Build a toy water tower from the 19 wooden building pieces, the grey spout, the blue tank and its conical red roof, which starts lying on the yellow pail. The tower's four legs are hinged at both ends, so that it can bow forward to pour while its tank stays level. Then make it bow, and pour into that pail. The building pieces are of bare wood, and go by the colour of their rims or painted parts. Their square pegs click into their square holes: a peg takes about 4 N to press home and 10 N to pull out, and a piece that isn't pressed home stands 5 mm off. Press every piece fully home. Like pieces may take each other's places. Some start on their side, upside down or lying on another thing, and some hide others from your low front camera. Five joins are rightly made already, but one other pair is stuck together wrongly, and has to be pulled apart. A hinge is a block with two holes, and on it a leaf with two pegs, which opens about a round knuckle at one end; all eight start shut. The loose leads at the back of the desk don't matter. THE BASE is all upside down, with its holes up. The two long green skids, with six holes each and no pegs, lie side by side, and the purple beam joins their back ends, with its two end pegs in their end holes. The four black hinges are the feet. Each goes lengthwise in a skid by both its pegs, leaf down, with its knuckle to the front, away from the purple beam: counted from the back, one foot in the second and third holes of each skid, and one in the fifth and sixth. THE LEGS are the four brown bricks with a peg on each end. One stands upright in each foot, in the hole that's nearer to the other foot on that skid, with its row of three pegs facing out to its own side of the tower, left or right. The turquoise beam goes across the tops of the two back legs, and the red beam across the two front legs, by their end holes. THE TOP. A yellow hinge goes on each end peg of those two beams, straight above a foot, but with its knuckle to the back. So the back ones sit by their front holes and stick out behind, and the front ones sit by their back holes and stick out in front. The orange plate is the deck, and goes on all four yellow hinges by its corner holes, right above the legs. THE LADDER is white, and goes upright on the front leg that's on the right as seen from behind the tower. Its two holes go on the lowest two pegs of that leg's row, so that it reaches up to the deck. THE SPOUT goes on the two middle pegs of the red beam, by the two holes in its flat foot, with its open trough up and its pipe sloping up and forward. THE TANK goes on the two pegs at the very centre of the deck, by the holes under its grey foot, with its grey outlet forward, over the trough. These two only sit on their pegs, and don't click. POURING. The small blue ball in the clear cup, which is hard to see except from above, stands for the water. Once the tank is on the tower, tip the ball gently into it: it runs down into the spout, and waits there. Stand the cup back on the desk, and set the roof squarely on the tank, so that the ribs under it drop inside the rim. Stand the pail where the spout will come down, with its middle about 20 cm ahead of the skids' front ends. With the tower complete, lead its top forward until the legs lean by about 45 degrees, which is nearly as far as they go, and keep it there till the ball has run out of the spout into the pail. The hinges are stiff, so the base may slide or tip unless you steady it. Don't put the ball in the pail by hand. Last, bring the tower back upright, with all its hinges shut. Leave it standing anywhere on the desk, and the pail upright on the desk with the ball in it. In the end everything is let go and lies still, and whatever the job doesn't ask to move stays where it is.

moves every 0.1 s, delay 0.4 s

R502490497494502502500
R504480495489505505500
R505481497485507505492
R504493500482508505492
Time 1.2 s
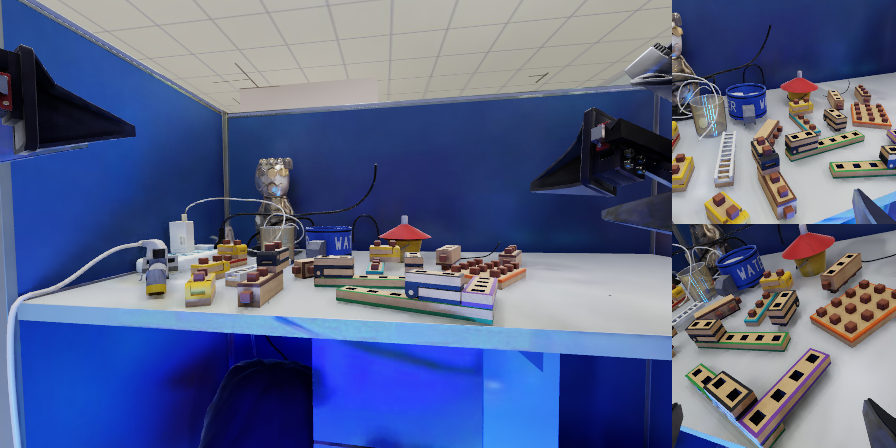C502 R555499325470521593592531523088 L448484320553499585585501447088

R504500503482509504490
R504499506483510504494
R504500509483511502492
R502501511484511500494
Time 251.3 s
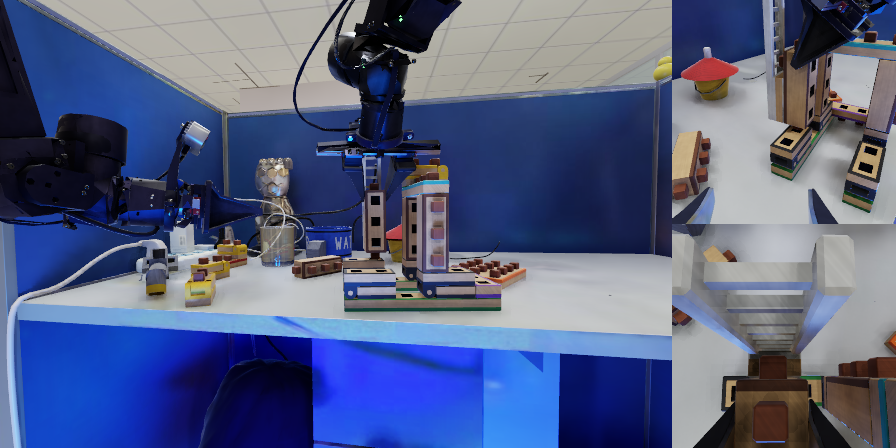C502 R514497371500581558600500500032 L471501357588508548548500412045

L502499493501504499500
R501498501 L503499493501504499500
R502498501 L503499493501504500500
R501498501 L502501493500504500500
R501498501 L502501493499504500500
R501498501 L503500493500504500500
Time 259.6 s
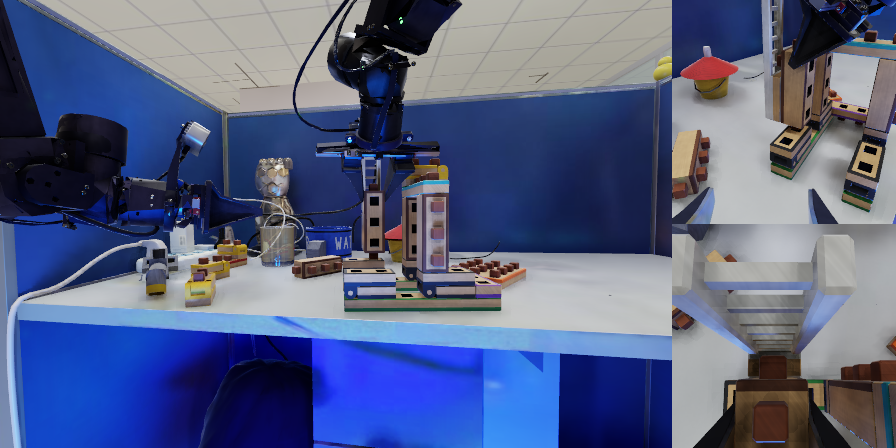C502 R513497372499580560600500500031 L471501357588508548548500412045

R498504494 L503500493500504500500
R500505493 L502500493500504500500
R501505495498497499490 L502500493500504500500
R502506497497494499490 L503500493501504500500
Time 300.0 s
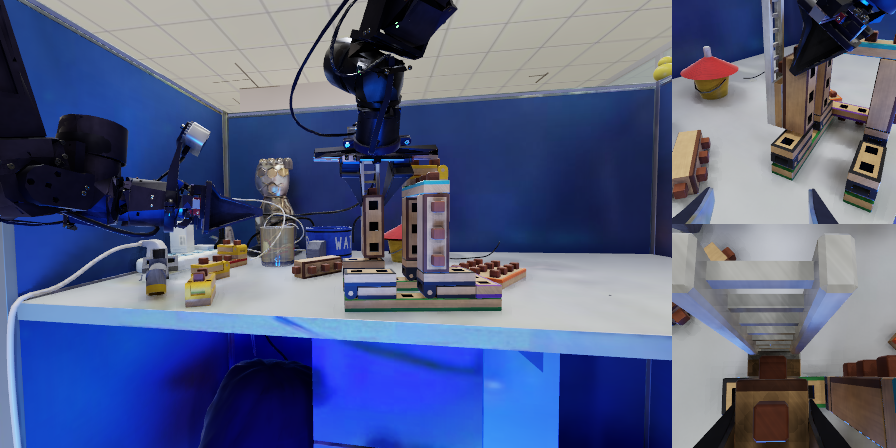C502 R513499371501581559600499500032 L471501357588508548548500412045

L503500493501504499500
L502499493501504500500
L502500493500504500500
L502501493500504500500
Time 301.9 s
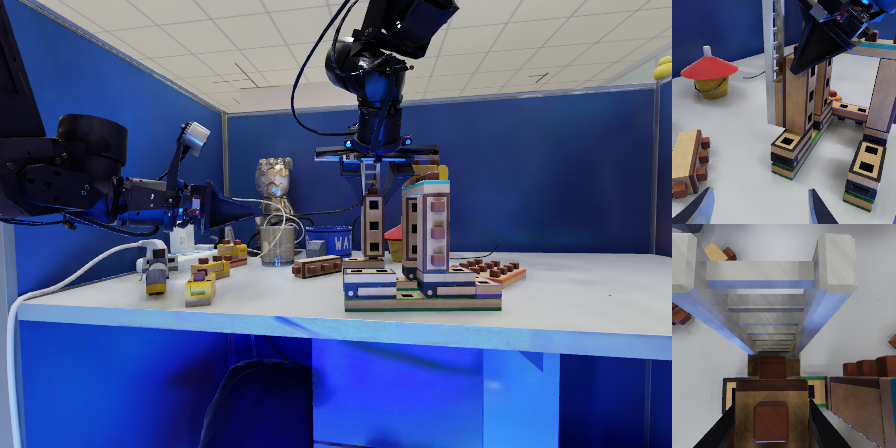C502 R513499371500581559600500500032 L471501357588508548548499412045

R500501500 L503500493500504499500
R501502499500499500490 L503499493501504500500
R501504498 L502500493501504500500
R500505497499499499490 L502500493500504500500
R501508496497499498490 L502500493500504500500
R502511495496499498490 L503500493500504500500
R502512495496499498490 L503499493501504500500
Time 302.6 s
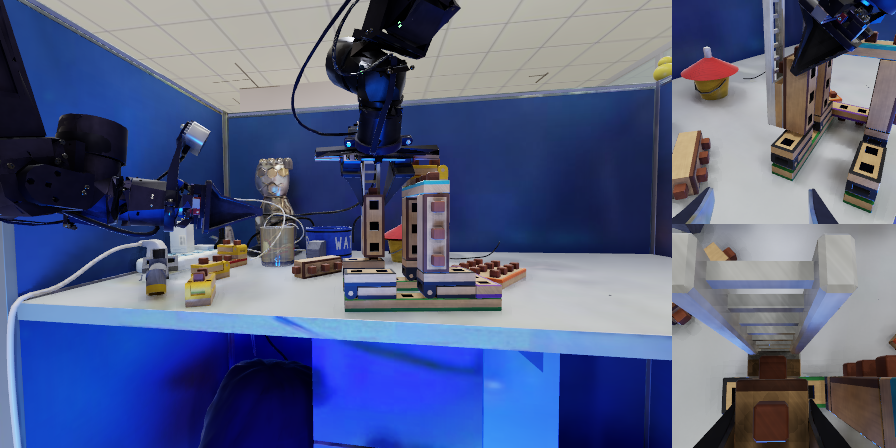C502 R513499371500580560600500500032 L471501357588508548548500412045

R501513495496499498490 L503499493501504500500
R505522490493499496490 L502499493501504499500
R508530485489499494490 L502499493501504499500
R511535480486499492490 L502499493501504500500
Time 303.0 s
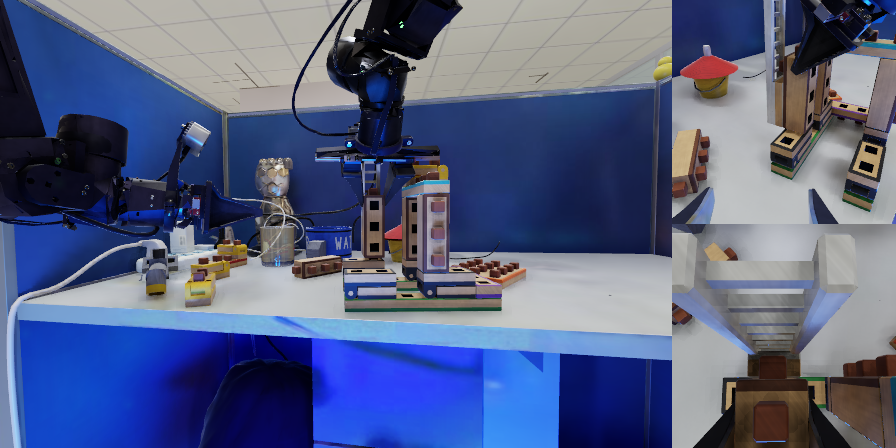C502 R513499371499580560600500501032 L471501357588508548548499412045

R513543474483498491490 L503501493500504500500
R512541475484498491490 L503501493500504500500
R511538476485498492490 L502500493500504500500
R507527483489498494490 L502500493500504500500
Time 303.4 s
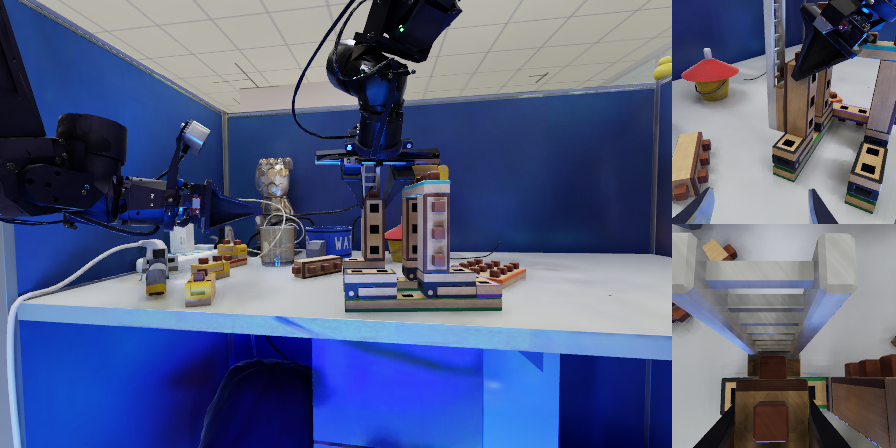C502 R513500371500581559600500501032 L471500357588507548548500412045

R503516491494499497490 L502500493500504500500
R501507496497499499490 L503499493501504500500
R499501500500500500490 L503500493501504500500
R499503499 L502500493501504499500
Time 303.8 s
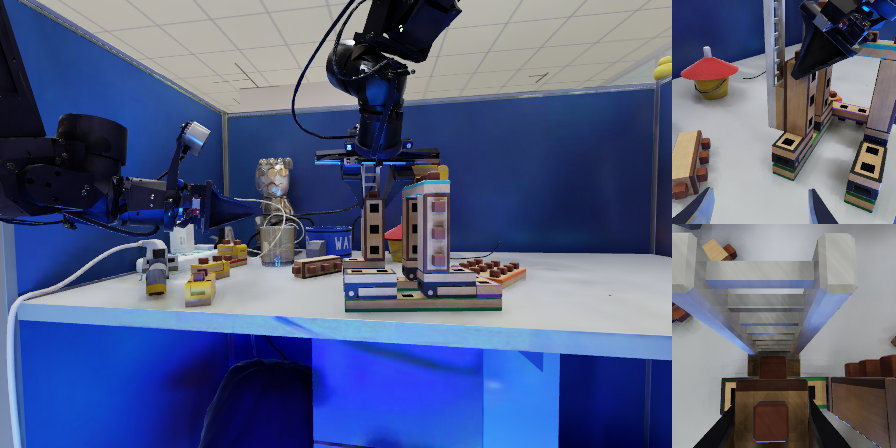C502 R513500371500581559600500501032 L471501357588508548548499412045

R500504499 L502499493501504499500
R501504499 L503499493500504500500
R501504498 L503500493500504500500
R500504498 L502500493500504500500
R501505499 L502500493500504500500
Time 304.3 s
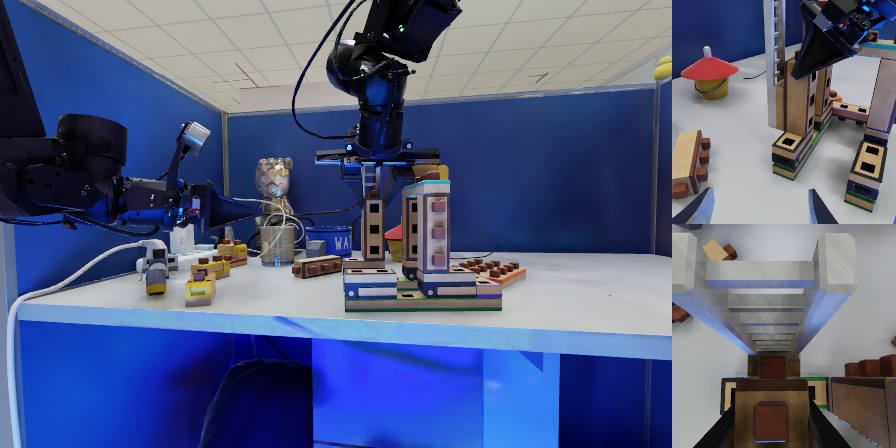C502 R513500371500581559600500501032 L471501357588507548548500412045

R501504499 L502500493500504500500
R501504499 L503499493501504499500
R501505499 L503499493501504499500
R501504498 L503499493501504500500
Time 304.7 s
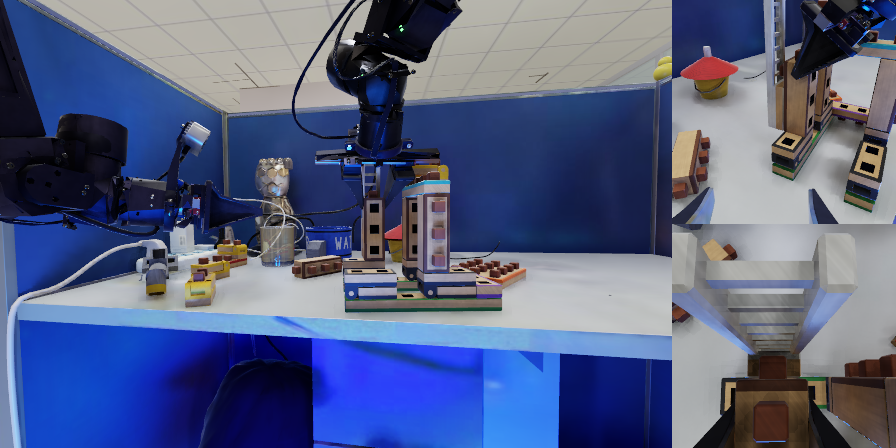C502 R513500371500581559600500501032 L471501357588508548548499412045

R500504498 L502501493500504500500
R501505499 L502501493500504500500
R501505499 L503500493500504500500
R501504499 L503500493500504500500
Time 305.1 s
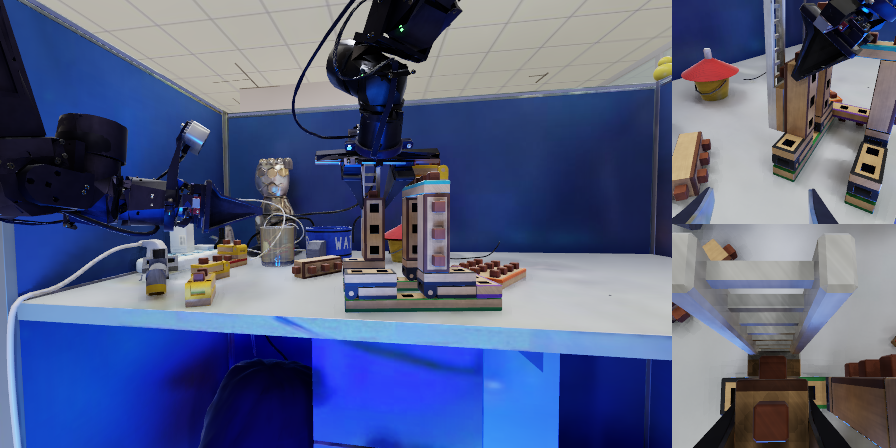C502 R513500371500581559600500501032 L471501357588507548548500412045

R501504498 L502500493500504500500
R501505498 L502499493501504500500
R501505499 L502499493501504500500
R501504499 L503499493501504499500
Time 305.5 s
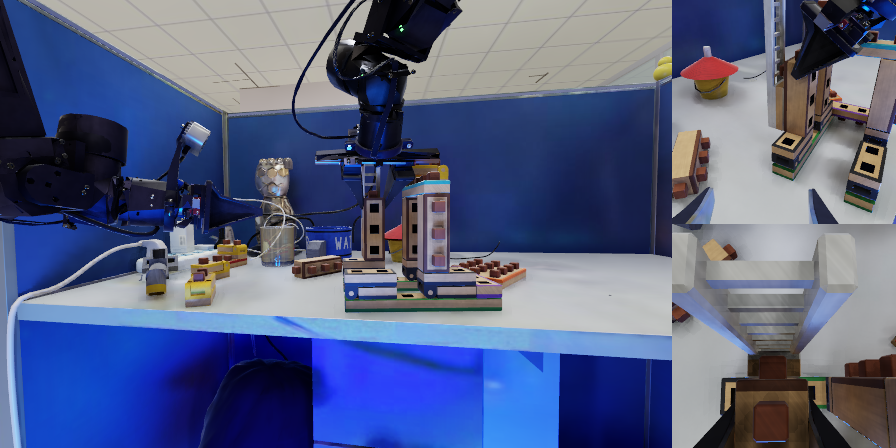C502 R513500371500581559600500501032 L471501357588508548548499412045

R501504498 L503499493501504499500
R500504498 L502499493501504500500
R501505499 L502501493500504500500
R501505499 L502501493500504500500
R501504499 L503500493500504500500
R501504499 L503500493500504500500
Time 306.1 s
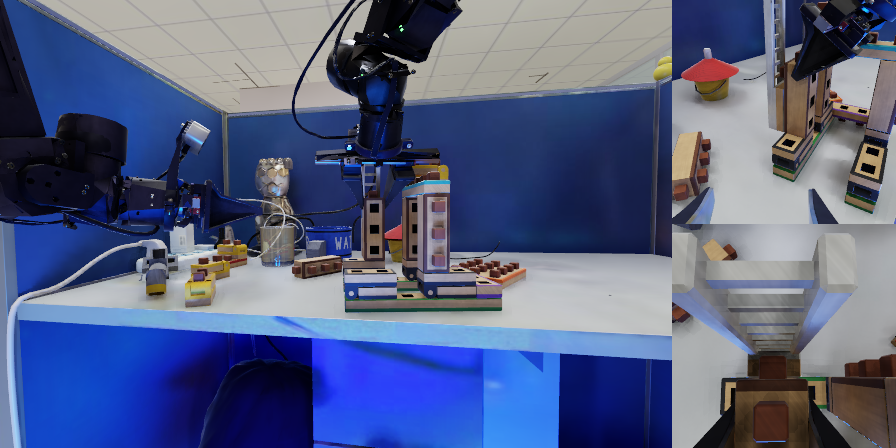C502 R513500371500580559600500501032 L471501357588507548548500412045

R501505498 L502500493500504500500
R500505498 L502499493501504499500
R501504499 L502499493501504499500
R501504499 L503499493501504500500
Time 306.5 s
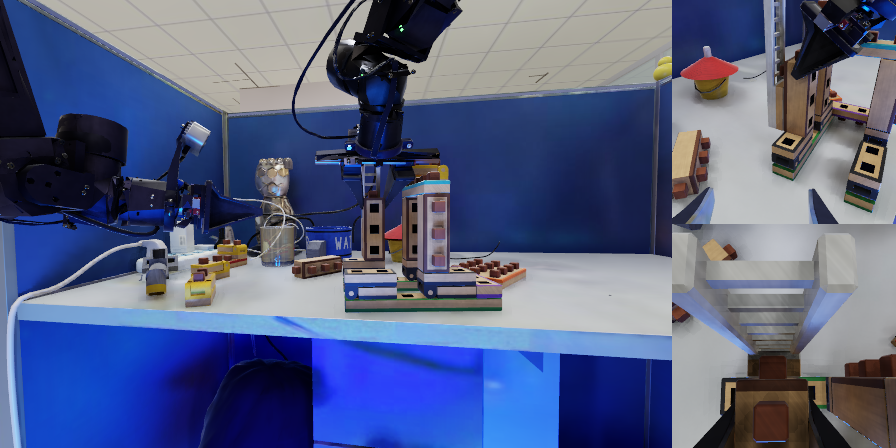C502 R513500371500580559600500501032 L471501357588508548548499412045

R501505499 L503501493500504500500
R501504498 L502501493500504500500
R501504499 L502500493500504500500
R501505499 L503500493500504500500
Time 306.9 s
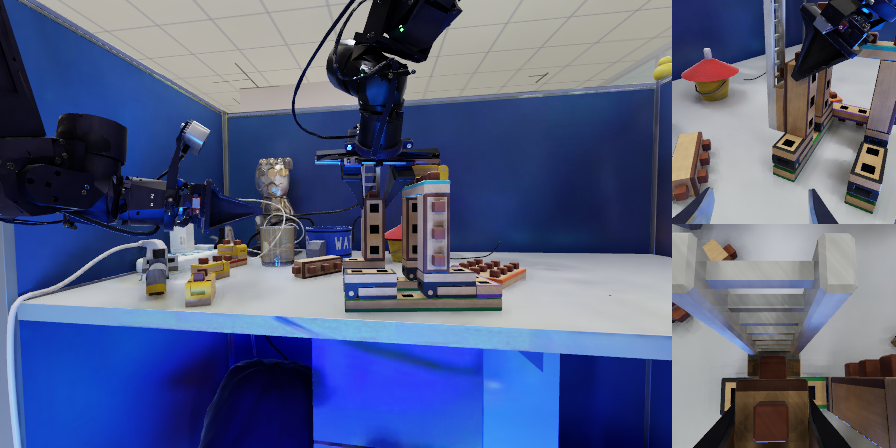C502 R513500371500580559600500501032 L471500357588507548548500412045

R501505498 L503500493500504500500
R500504498 L502500493501504500500
R500504499 L502499493501504500500
R501505499498500499514 L502499493501504499500
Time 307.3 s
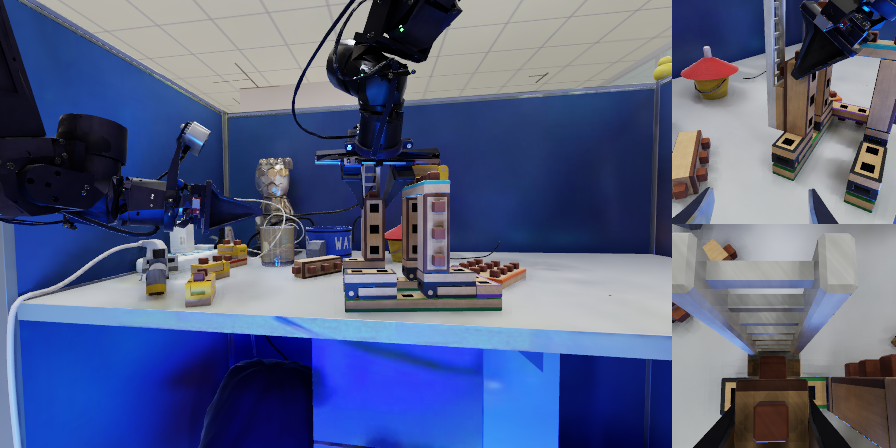C502 R513500371500580559600500501032 L471501357588508548548499412045

R501505499498500499508 L503499493501504499500
R500503500 L503499493501504500500
R500498504 L502501493500504500500
R499497505503501501500 L502501493500504500500
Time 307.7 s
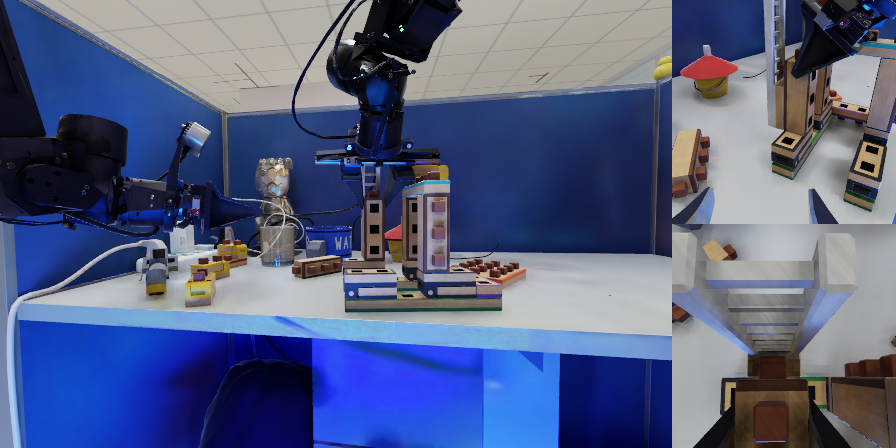C502 R513501370500581558600500501034 L471501357588508548548500412045

R499497505503501501500 L502500493500504500500
R499497505503501501500 L503500493500504500500
R499497505 L503500493500504500500
R499497505 L502499493501504500500
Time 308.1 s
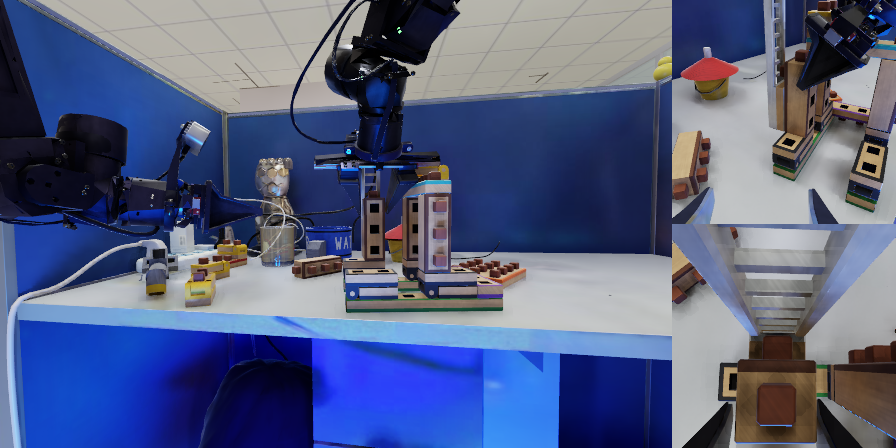C502 R513502369500583556600498503039 L471501357588508548548500412045

R499497505 L502499493501504499500
R499497505 L503499493501504499500
R500497504 L503499493501504500500
R500497503 L502501493500504500500
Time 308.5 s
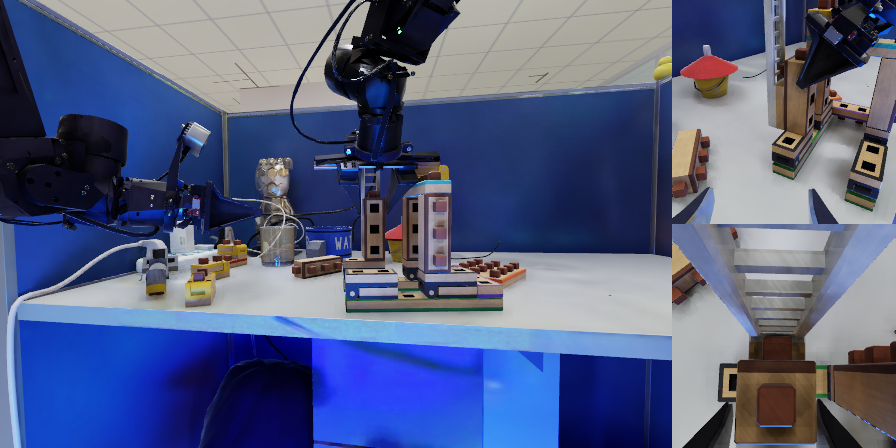C502 R513502369500583556600498503039 L471501357588508548548499412045

R500498503 L502501493500504500500
R500498503 L502500493500504500500
R500498503 L503500493500504500500
R500497503 L503500493500504500500
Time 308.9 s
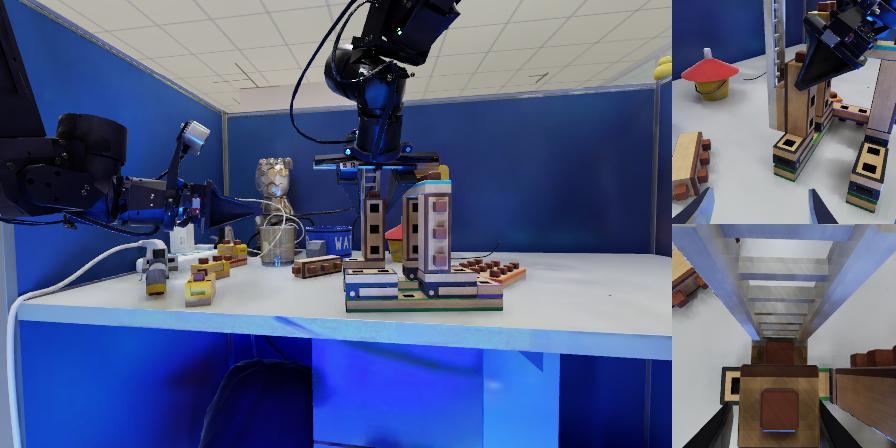C502 R512502369499582557600499503039 L471501357588507548548500412045

R501498503 L502500493501504500500
R501498502 L502499493501504500500
R500498502 L503499493501504499500
R500498502 L503499493501504499500
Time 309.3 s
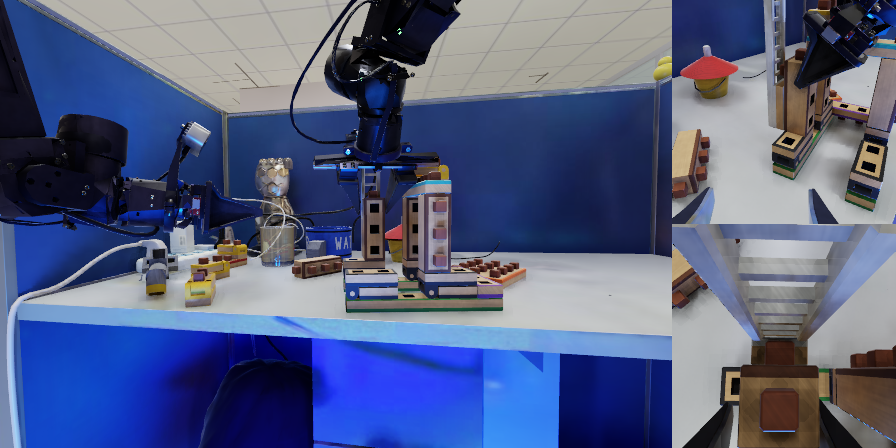C502 R512502369499582557600499503039 L471501357588508548548499412045

R500498502 L502499493501504500500
R500498502 L502500493500504500500
R500498502 L502501493500504500500
R500498502 L503500493500504500500
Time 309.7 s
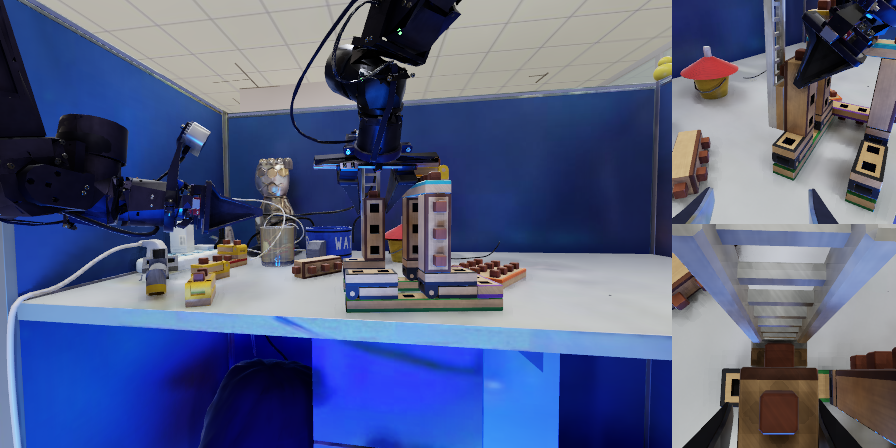C502 R512502370499582557600499503039 L471501357588507548548500412045

R500498501 L503500493500504500500
L502500493500504500500
L502499493501504499500
L503499493501504499500
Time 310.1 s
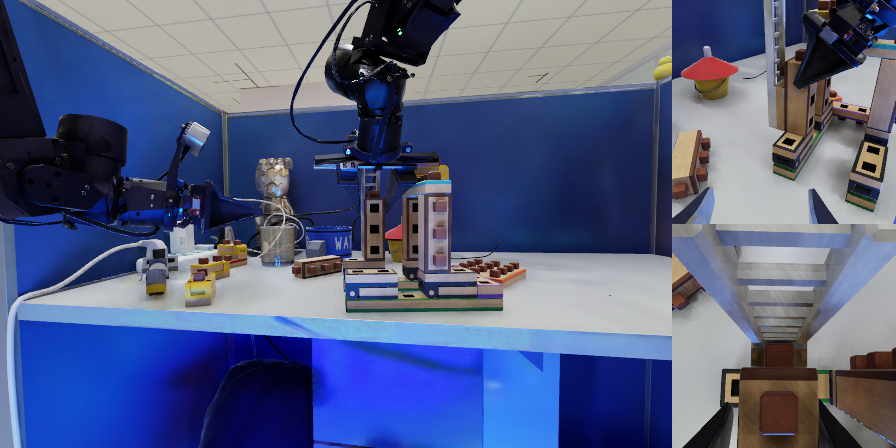C502 R512502370499582557600499503039 L471501357588508548548500412045

L503499493501504500500
L502500493500504500500
L502501493500504500500
L503500493500504500500
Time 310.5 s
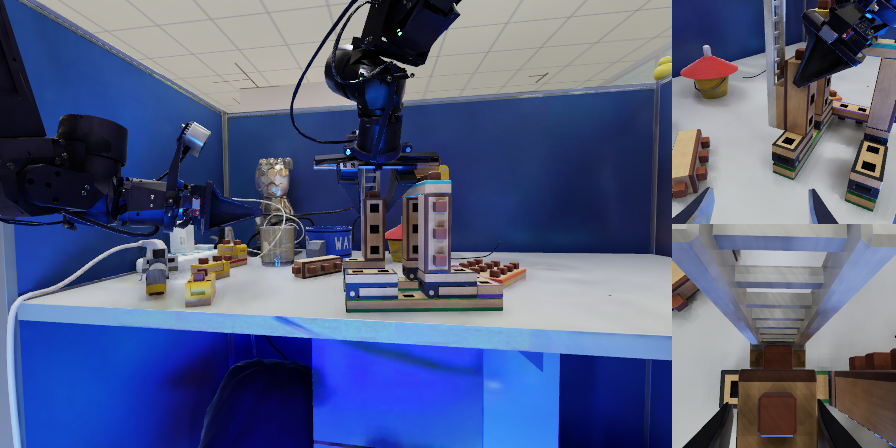C502 R513502370500582557600499503039 L471501357588507548548500412045

L503499493500504500500
R500493496 L498497508497500502505
R500487491 L494494522494496504505
R501488491 L495497518495497504500
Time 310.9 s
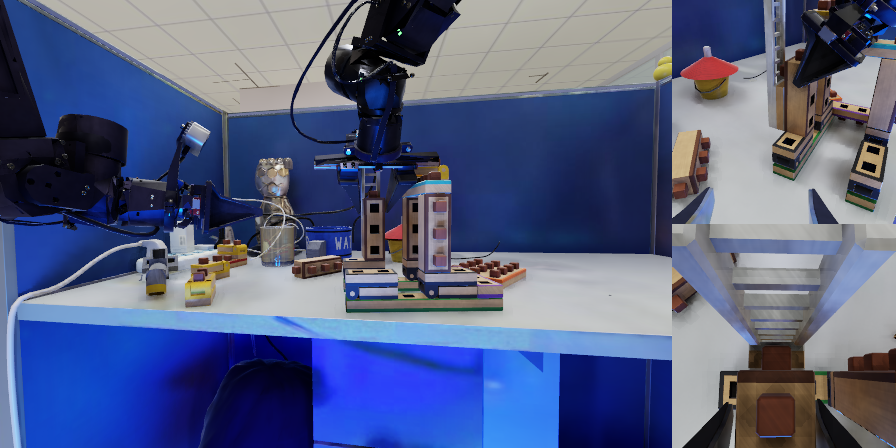C502 R513502370500582558600499502039 L471501357588508548548499412045

R501485489 L501508517494497505507
R500482484 L508515522493497506507
R500477482 L510517527493497507500
R505475484497499502500 L512522525492497508507
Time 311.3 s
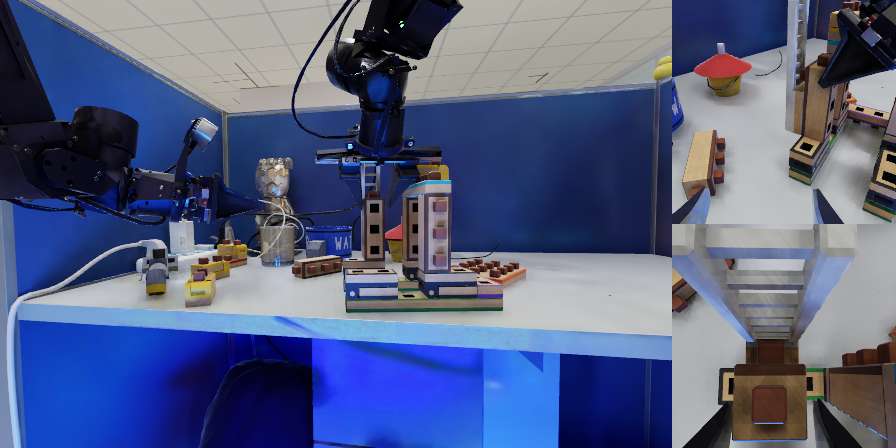C502 R514499369500581558600499501039 L470499364584513552553497415049

R510475485493498504500 L513523524492497509506
R510476485491497506500 L514523522493498509500
R511481487490496507500 L515525521493498509500
R511485488489495508500 L517526521493498510500
